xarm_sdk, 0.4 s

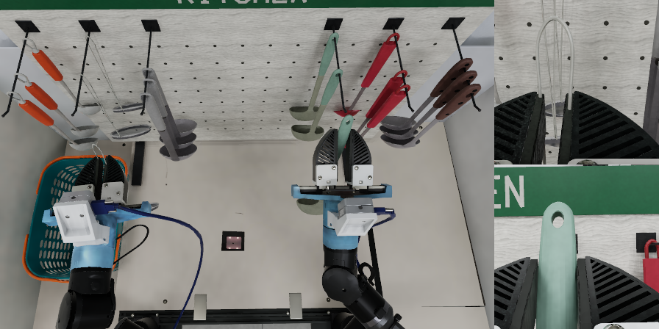R 362 -166 529, 91 -1 41, -1 -100 -1, 20. L 339 249 476, 98 8 -15, 8 -100 -5, 9. Camera 148 4 1021, 32 -2 -95, -2 -100 1
right.set_servo_cartesian([361.7, -165.6, 529.4, -1.4, -65.9, -179.1])
right.set_gripper_position(174)
left.set_servo_cartesian([338.7, 248.9, 475.9, -162.9, -80.8, -12.5])
left.set_gripper_position(84)

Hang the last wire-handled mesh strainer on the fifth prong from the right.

right.set_servo_cartesian([361.6, -165.5, 529.3, -1.3, -65.8, -179.2])
right.set_gripper_position(0)
left.set_servo_cartesian([361.5, 268.2, 527.1, -181.8, -85.9, 10.2])
left.set_gripper_position(0)
